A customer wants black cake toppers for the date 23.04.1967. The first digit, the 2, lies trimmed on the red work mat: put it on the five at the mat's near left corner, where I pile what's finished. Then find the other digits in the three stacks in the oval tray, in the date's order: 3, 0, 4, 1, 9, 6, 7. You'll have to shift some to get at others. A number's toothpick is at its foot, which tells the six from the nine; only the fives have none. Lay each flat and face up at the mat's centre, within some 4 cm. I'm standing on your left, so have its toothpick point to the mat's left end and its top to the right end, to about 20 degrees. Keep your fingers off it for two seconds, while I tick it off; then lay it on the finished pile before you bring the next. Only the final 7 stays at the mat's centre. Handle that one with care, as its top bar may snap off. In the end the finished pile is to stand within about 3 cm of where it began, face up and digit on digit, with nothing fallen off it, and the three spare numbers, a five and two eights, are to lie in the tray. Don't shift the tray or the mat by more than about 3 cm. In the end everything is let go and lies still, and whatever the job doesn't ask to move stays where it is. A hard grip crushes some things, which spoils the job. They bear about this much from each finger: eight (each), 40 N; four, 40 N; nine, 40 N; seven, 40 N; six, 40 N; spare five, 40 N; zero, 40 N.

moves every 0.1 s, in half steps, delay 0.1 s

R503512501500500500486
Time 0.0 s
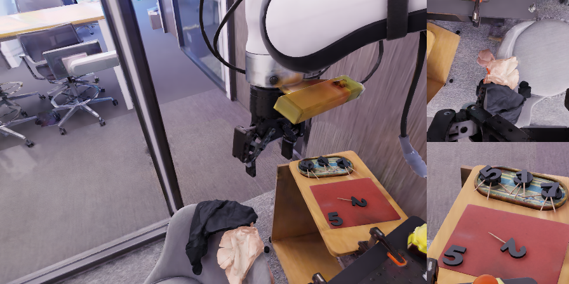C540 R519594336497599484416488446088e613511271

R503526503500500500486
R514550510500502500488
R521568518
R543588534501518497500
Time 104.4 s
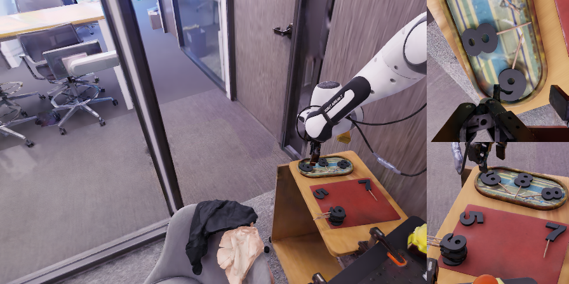C540 R585698443500600502473502404060e608552359

R489542517494490500500
R491530510496492499500
R492526507496492499500
R491526505496492499500
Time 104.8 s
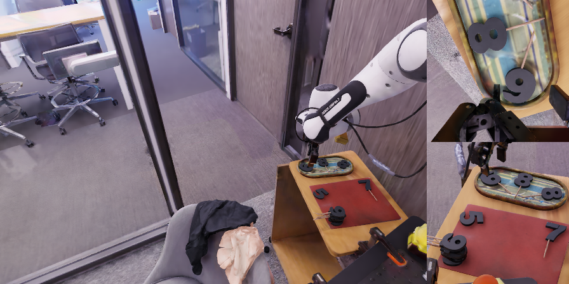C540 R584701444500600501476501403060e608556361

R491524505496494499500
R493520505
R495512504
R497504503
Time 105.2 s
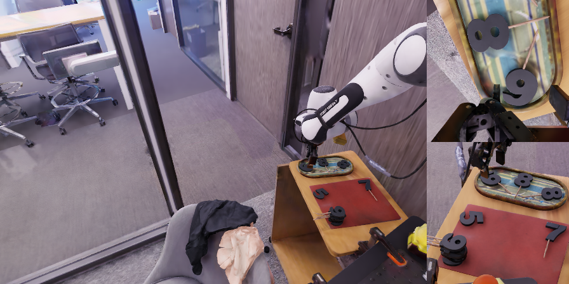C540 R583704445500600500478500403060e608558362

hold
R502494499
R503494497
R502496495
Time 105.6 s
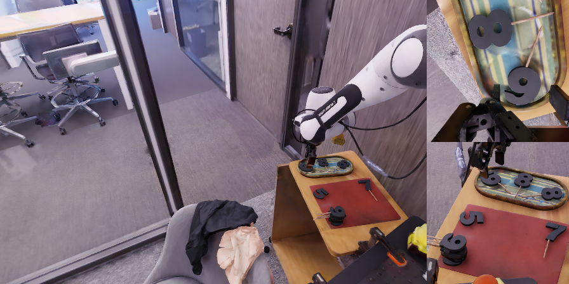C540 R583704445500600500478500402060e607559362

R502496495
R502496495
R501496496
R501496496
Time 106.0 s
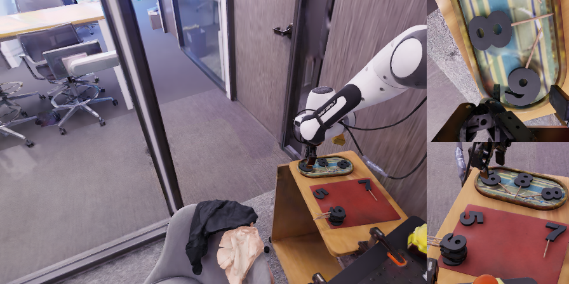C540 R583704445500600499478500403060e607559362

R501494496
R501494496
R501494496
R501496496
R501498496
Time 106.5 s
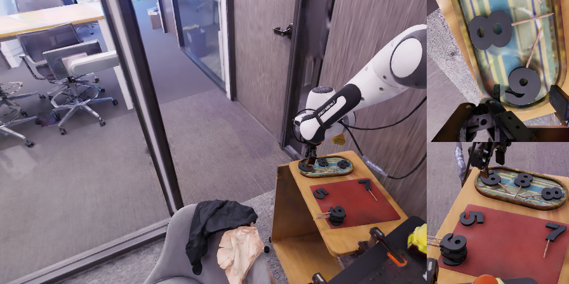C540 R583704445500600500477500403060e607559362

R502498493
R501500496
hold
hold
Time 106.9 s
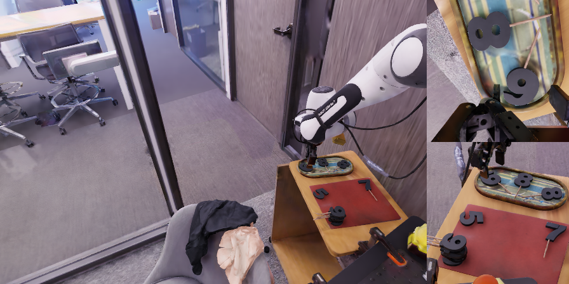C540 R583704445500600499478499403060e607558362

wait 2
R502510499501496502500
R503518497501490502500
R504530494501488502500
R505542496501486502500
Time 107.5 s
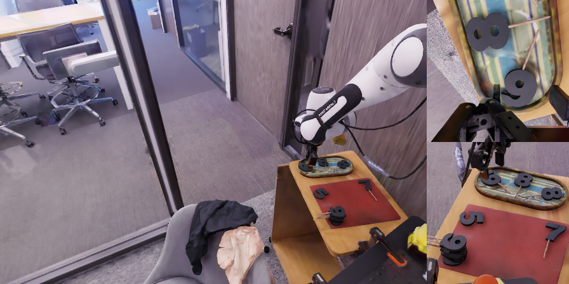C540 R584704443501600498481499402060e607559362

R503544501503490501500
R499546509503492503500
R496540514505496502500
R496530518505496502500
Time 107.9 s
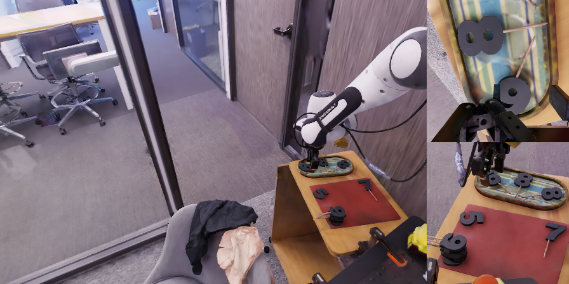C540 R584708441501600497485497401060e607560363

R496524520507498502500
R498520524507498502500
R498520524507498502500
R497520522507498502500
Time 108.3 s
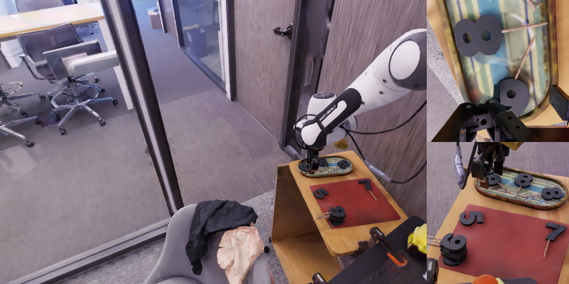C540 R584708441501600497485497401060e607561363

R498520520
R499516515
R500510513
R501504508
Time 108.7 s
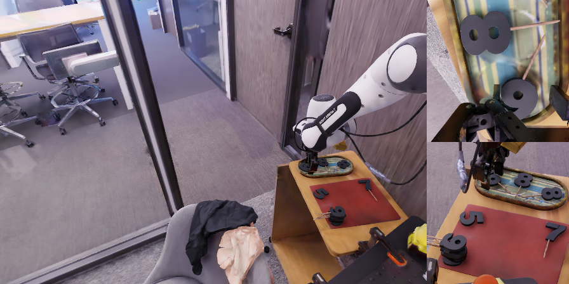C540 R584711443500600500487500401060e608563364

R499498504
R496496499
R495494498
R496496495
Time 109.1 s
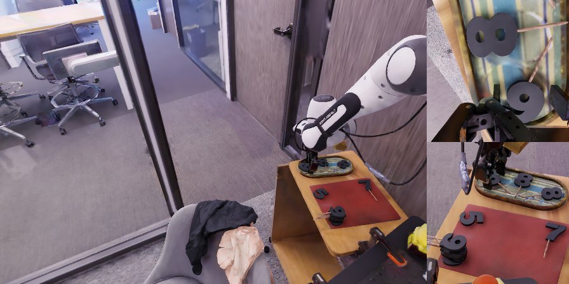C540 R584711444500600500487500401060e608564364

R498496494
R500496494
R501498496
R502498495
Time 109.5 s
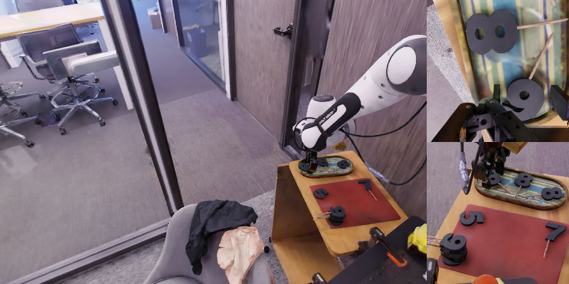C540 R584711444500600500486500401060e608564364

R502498495
R502498495
R500498494
R500498494
R500498494
R500498494
R501496496
R501496497
R501496497
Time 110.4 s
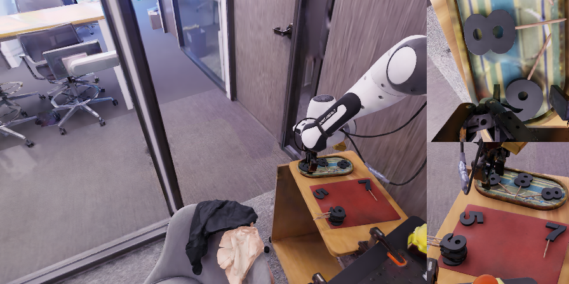C540 R584711444500600500486500401060e608564364

R501496497
R501496497500500500460
R501496497500500500460
R502496499500500500460
R501498497500500500460
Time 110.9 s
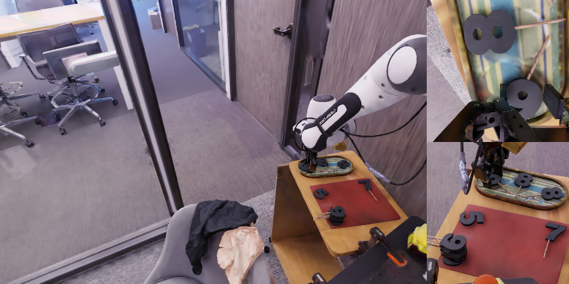C540 R584711444500600500486500401042e608563364

R501486497500500500460
R502474499500500500460
R512458485500514500460
R521448468498526501490
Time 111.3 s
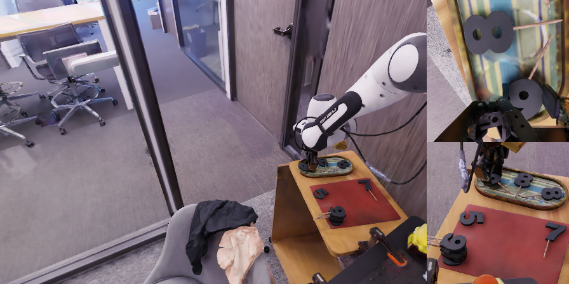C540 R585708443500600500483500401042e609560363

R530452445498558501490
R538460432498584501490
R539472429500602500490
R538480432502610499490
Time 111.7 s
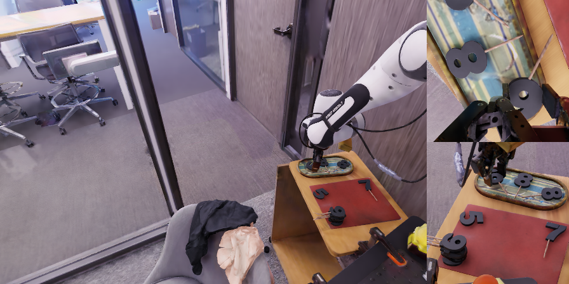C540 R590703435500600498451498413042e608553359

R533484436504614499490
R530486441506616498490
R529488443506616498490
R530490447506616498490
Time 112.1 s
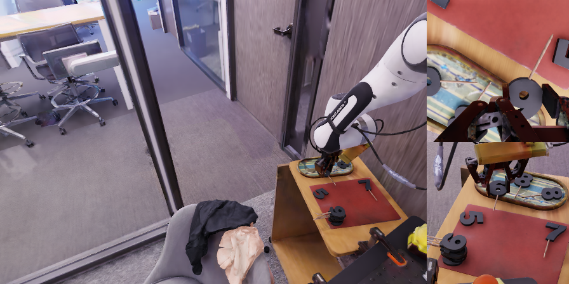C540 R595702424500600497411499455042e605546356

R531492449506616498490
R534492450506616498490
R534494450506616498490
R535496450505616496490
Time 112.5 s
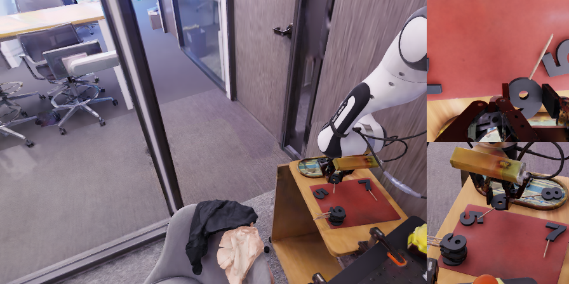C540 R600703415499600497401499514042e601543353

R535498450505616496490
R537500449505616496490
R541508446505612496490
R546516442505608496490
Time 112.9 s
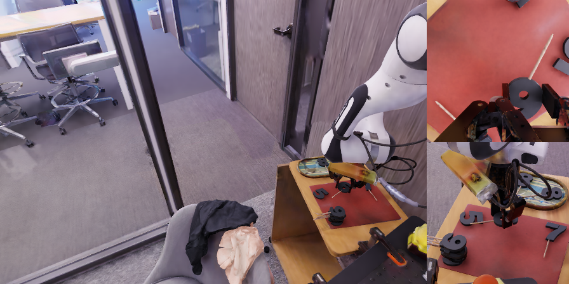C540 R606704405499600497427501568042e599541352

R541524452505578496490
R534532465505548496490
R521534488506524498490
R513538506506512498490
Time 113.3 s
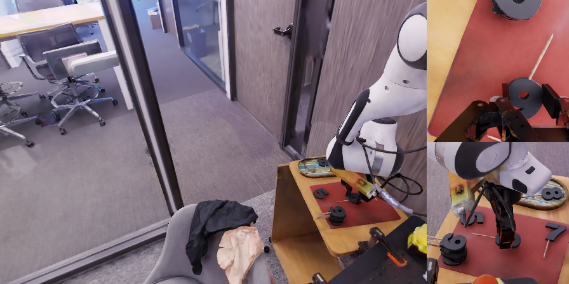C540 R611707395499600497453502588042e600541352

R508534516506506498490
R505526521506504498490
R502520525506502498490
R503516527506502498490
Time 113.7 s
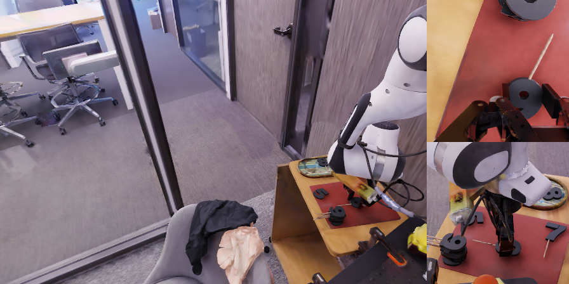C540 R611709394499600497454502589042e601542353

R503516528506502498490
R503516528506502498490
R502516525
R502514518
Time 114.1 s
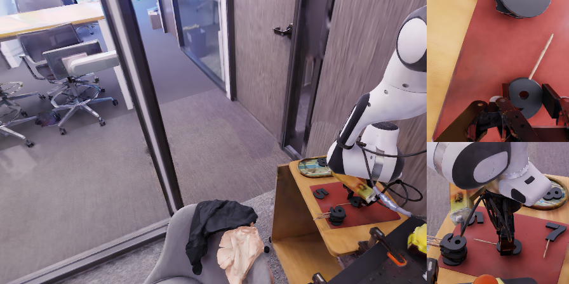C540 R611710396500600499455501589042e601544354

R502510512
R502506506
hold
hold
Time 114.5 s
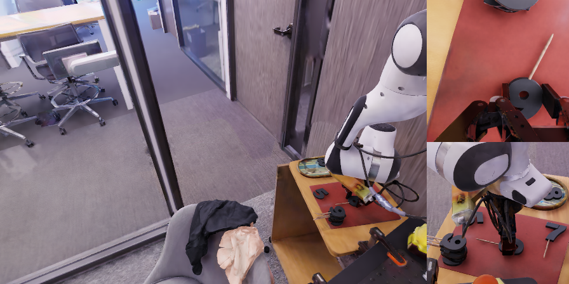C540 R612711398500600499456501590042e601545355

hold
R500496500500498500536
R499498498500498500536
R499498498500498500536
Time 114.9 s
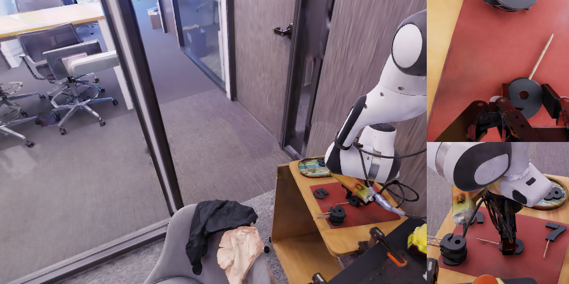C540 R612711398500600500455500589055e600545355

R501498497500500500528
R499498498500500500519
R499498498500500500510
hold
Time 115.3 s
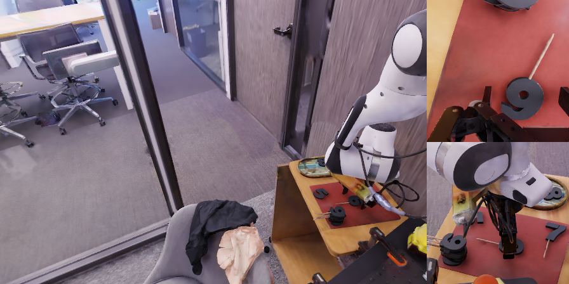C540 R612711398500600500455500589079e600545355

hold
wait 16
R500498500500500500460
R500498500500500500460
R500498500500500500460
